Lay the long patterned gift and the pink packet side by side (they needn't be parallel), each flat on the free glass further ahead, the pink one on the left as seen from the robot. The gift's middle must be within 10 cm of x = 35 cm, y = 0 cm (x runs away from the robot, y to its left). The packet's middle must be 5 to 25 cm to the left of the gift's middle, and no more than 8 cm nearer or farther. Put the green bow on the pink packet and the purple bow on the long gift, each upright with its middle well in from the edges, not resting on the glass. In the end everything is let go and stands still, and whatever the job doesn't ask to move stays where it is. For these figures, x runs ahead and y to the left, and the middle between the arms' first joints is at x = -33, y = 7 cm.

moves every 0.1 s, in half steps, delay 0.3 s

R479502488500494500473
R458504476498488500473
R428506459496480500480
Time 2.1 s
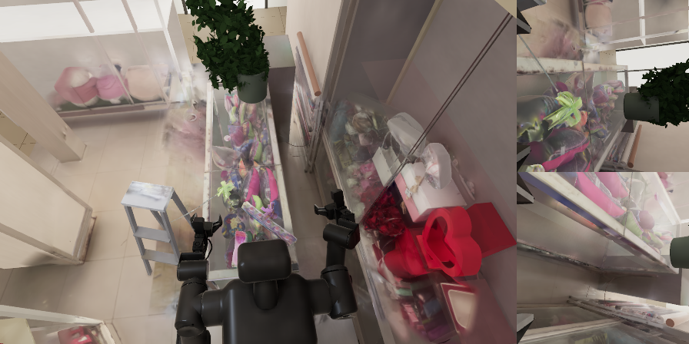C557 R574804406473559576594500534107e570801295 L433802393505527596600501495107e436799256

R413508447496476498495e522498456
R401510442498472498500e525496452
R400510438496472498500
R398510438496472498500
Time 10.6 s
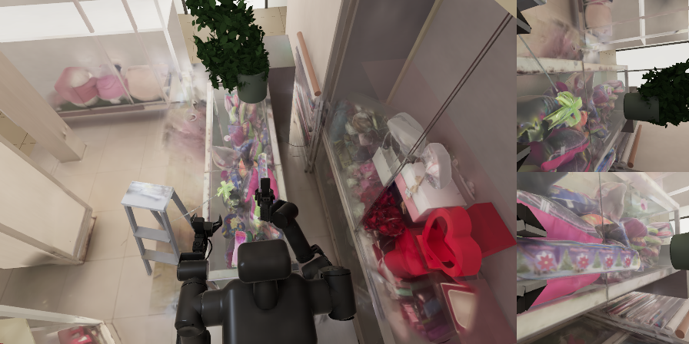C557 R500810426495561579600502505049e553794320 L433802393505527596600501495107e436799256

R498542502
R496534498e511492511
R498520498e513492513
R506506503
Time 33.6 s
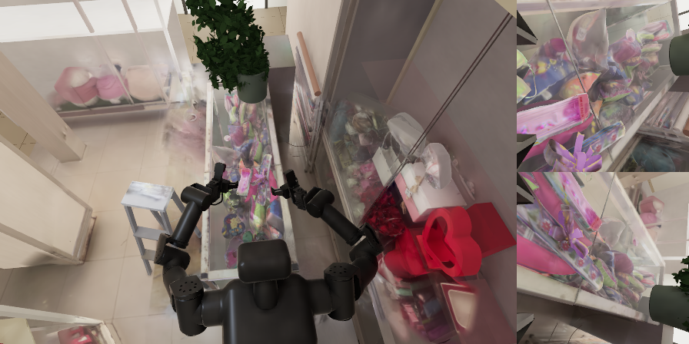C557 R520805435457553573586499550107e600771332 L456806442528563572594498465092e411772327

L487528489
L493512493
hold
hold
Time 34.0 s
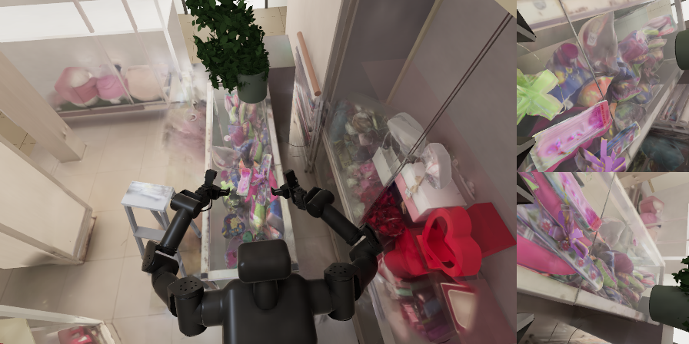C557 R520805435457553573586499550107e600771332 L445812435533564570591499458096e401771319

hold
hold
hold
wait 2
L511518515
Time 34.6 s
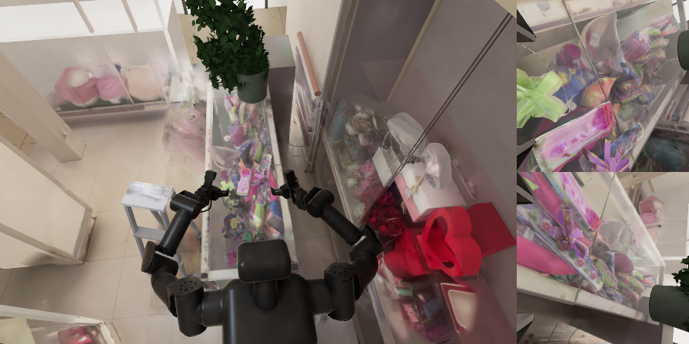C557 R520805435457553573586499550107e600771332 L444813434533564569591499458096e401771319

L519532530
L523540528
L520538524
L513542513
L509540507
L504524502
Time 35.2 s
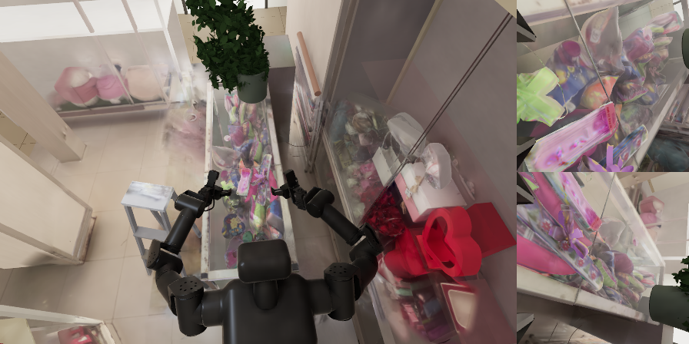C557 R520805435457553573586499550107e600771332 L447820439533564569591499458096e405772322

L502510498
L502500500502500500460
L502500500502500500460
L500500500500500500460
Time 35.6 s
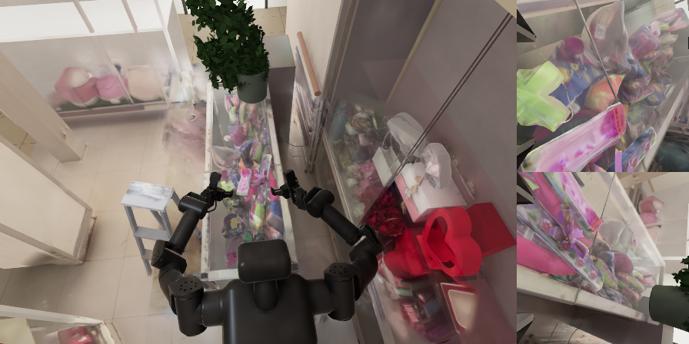C557 R520805435457553573586499550107e600771332 L448826440533564569591499458096e408774323

L500498502500500500460
L500500500500500500460
L500502500500500500460
L500504500500500500460
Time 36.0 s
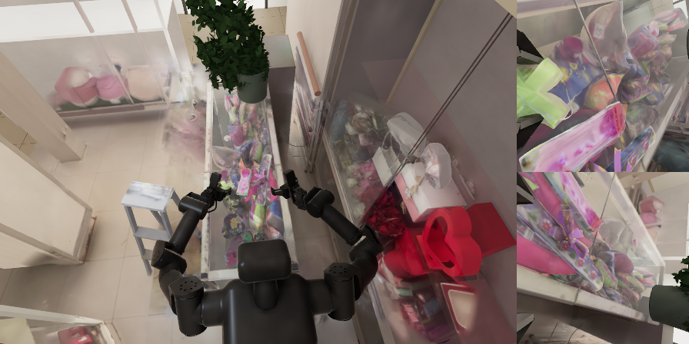C557 R520805435457553573586499550107e600771332 L448825440533563570591499458050e408774322

L500504500500500500460
L500502498500500502460
L502480498
L502458498
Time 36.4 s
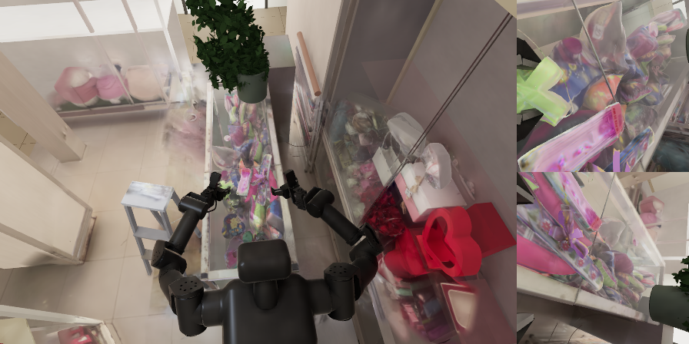C557 R520805435457553573586499550107e600771332 L448825440533563570591500458043e408774322

L498438504
L495428510
L495452508
L497476508
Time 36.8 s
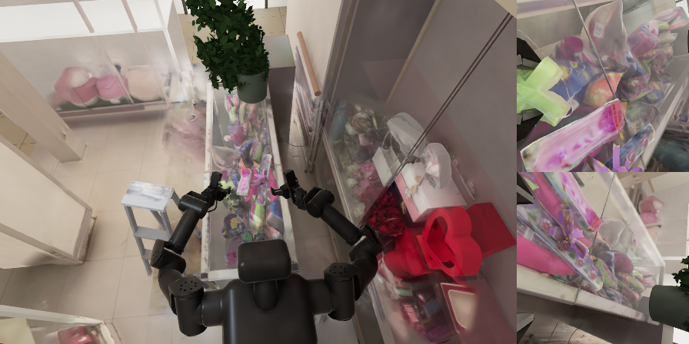C557 R520805435457553573586499550107e600771332 L449822439533565569590500457043e407773323

L498492504
L498494504
L498492502
L498492502
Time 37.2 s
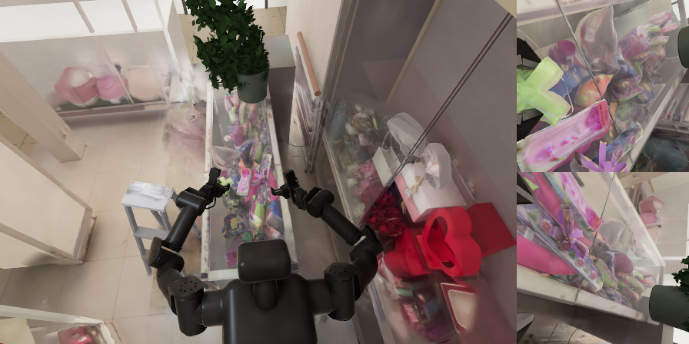C557 R520805435457553573586499550107e600771332 L448815440533564569590500457043e406771323

L498494504
L498496502
hold
hold
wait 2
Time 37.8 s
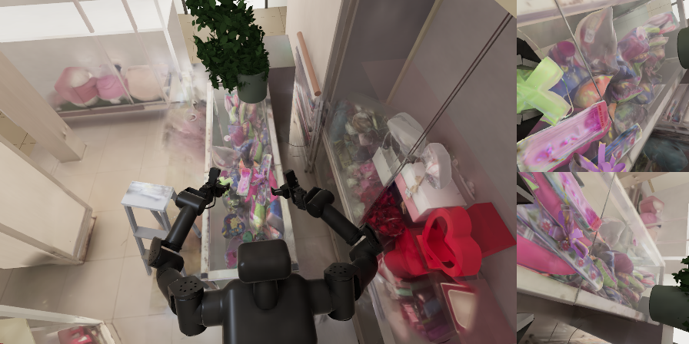C557 R520805435457553573586499550107e600771332 L448815440533564570591500458043e406771323

L523500510
L546498521
L583498532
L603498540
L605504538498500498490
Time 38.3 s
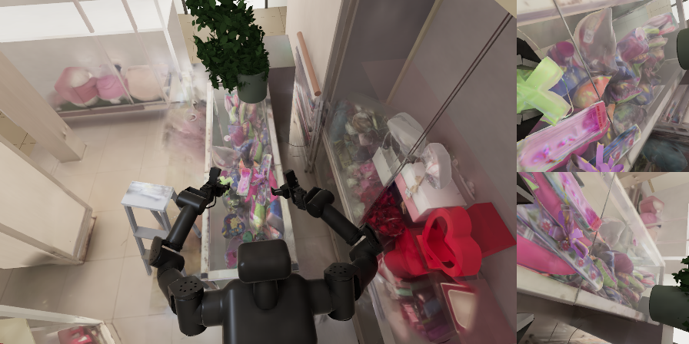C557 R520805435457553573586499550107e600771332 L450815441532564570591500458043e408771325

L595506535
L566516526
L545522516
L520528506
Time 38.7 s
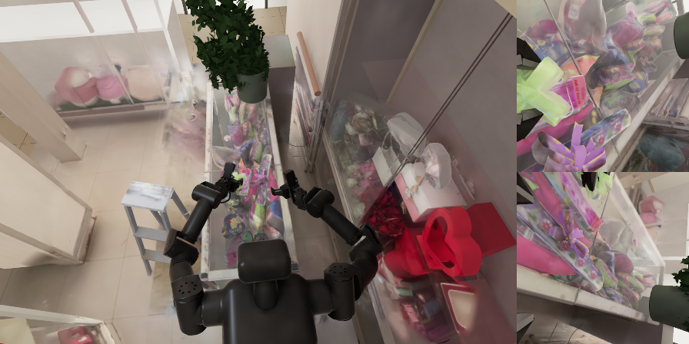C557 R520805435457553573586499550107e600771332 L468816449532564570591499459043e420770333

L512528501
L504518500
L504512496
L504504498500502500540
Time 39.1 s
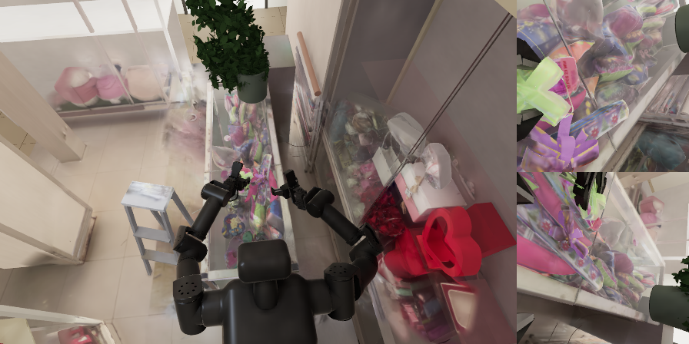C557 R520805435457553573586499550107e600771332 L475819452532564570591499459043e428770336

L504502498500502500540
L502504498500500500539
L502502498500500502520
L502502498500500500507
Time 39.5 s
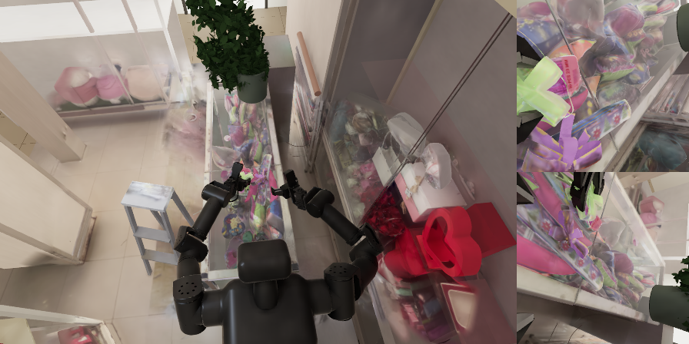C557 R520805435457553573586499550107e600771332 L475821452533564570591499458056e429770336

hold
hold
hold
hold
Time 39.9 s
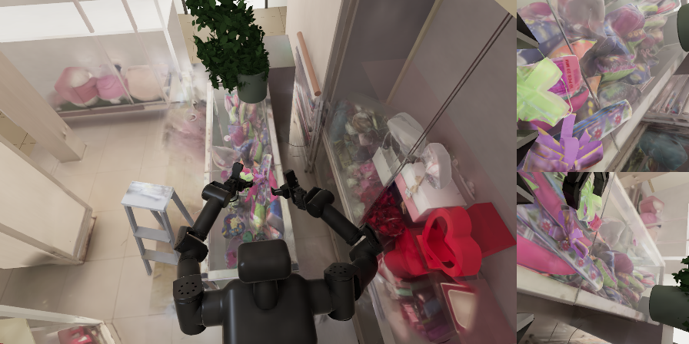C557 R520805435457553573586499550107e600771332 L475821452532564570591499459086e429770336

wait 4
L500478500
L500456500
L492432499
L484420498
L452432477508500499500
L422448456512500497500
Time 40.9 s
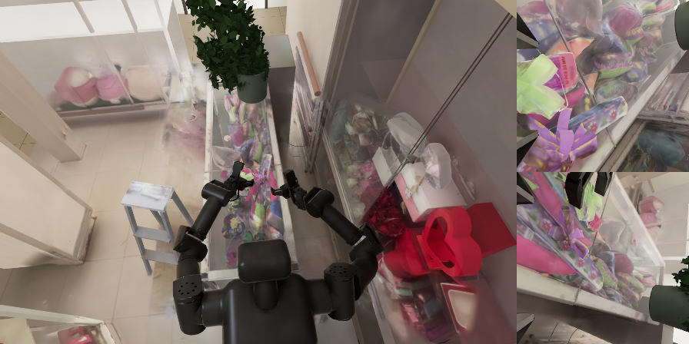C557 R520805435457553573586499550107e600771332 L476816451533564569591499458086e427770336

L400486438508498497521
L402502434508498497521
L413508441508498499515
L425510448506500499500
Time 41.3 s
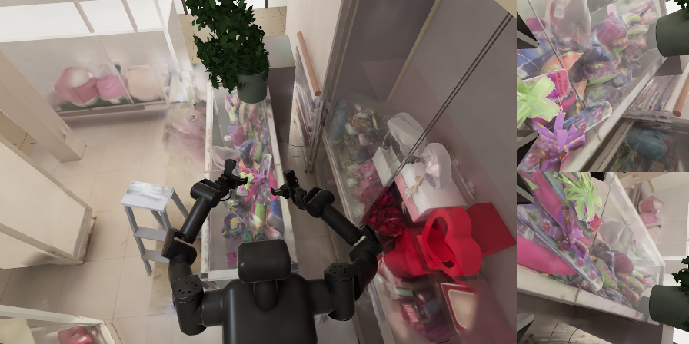C557 R520805435457553573586499550107e600771332 L467803445535559573591499458089e416771330

L444508460504500498500
L453510469504498500500
L478506482
L489506491
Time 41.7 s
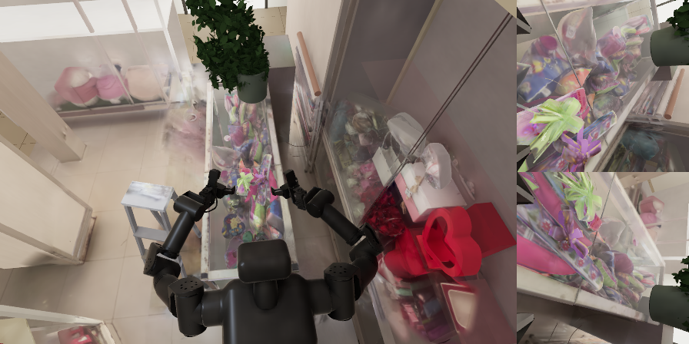C557 R520805435457553573586499550107e600771332 L452803435536553576591499458107e402774316

L496502498
L496502500
L496502500
L496500500
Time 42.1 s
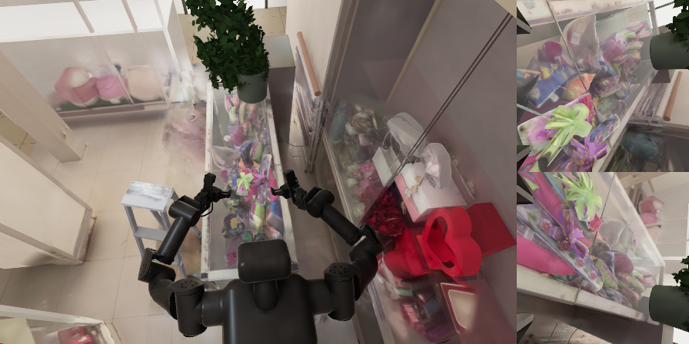C557 R520805435457553573586499550107e600771332 L448803432536552577591500458107e398774312

hold
hold
hold
hold
hold
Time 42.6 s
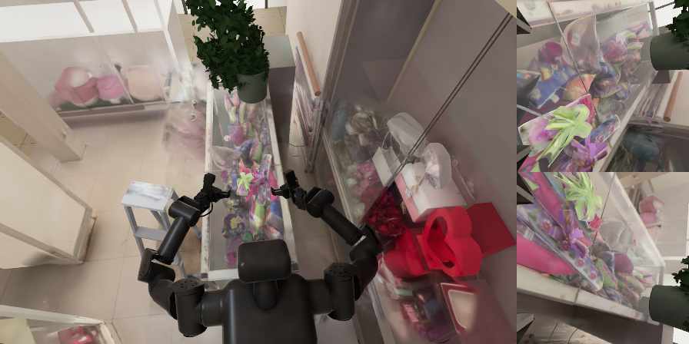C557 R520805435457553573586499550107e600771332 L447803432536552577591500458107e398774311

hold
hold
hold
hold
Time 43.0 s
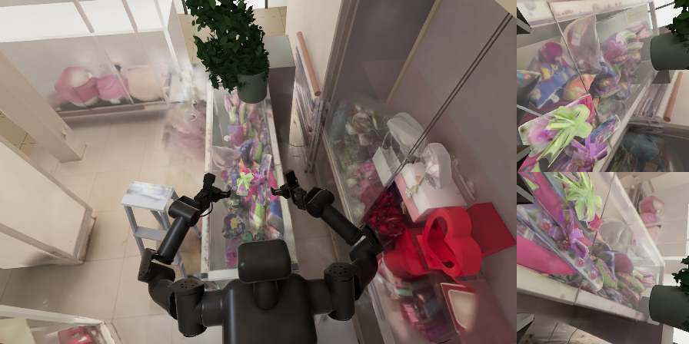C557 R520805435457553573586499550107e600771332 L447803431536552577591500458107e398774311

hold
hold
hold
hold
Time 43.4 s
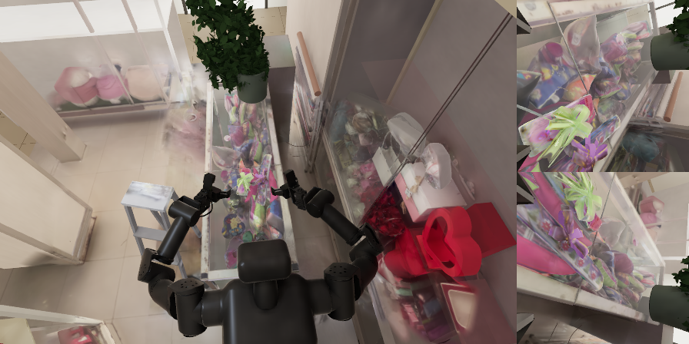C557 R520805435457553573586499550107e600771332 L447804431536552577591500458107e398774311

done
